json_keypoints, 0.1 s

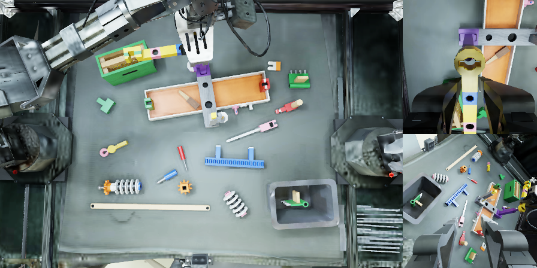R -10 -304 340, -4 70 -71, 71 52 47, 32. L 229 23 185, -1 2 -100, -98 -18 1, 20. Camera -5 -7 717, 7 1 -100, 1 -100 0
{"right": {"points": [-5.8, -387.9, 425.6, -28.8, -317.1, 327.9, 8.5, -290.1, 352.7]}, "left": {"points": [230.5, 20.1, 305.1, 209.3, 19.4, 185.3, 248.5, 26.6, 185.0]}}

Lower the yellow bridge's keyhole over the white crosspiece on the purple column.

{"right": {"points": [-6.2, -375.1, 424.5, -26.1, -306.8, 324.5, 11.3, -280.2, 348.6]}, "left": {"points": [232.4, 25.8, 309.2, 222.8, 24.5, 189.2, 242.5, 28.1, 189.3]}}
